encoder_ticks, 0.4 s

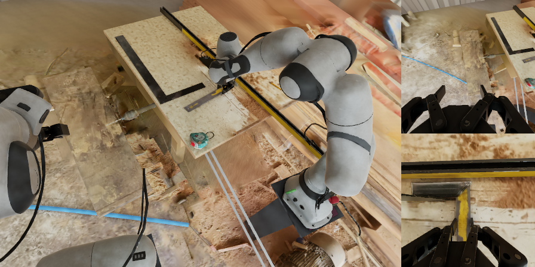R joints 33 36 -23 -110 8 143 81, 616 -291 38, 2 -15 -99, -97 -26 2, 36. L joints -10 -67 19 -161 21 122 -5, 344 449 397, 47 1 -88, -1 -100 -1, 88. Camera -75 253 992, 43 -30 -85, -39 -91 12
2427,2459,1786,796,2145,3672,2974,36,1930,1280,2259,216,2281,3442,1986,88

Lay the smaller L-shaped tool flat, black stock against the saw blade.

2405,2469,1806,827,2162,3634,2949,0,1930,1280,2259,216,2281,3442,1986,88
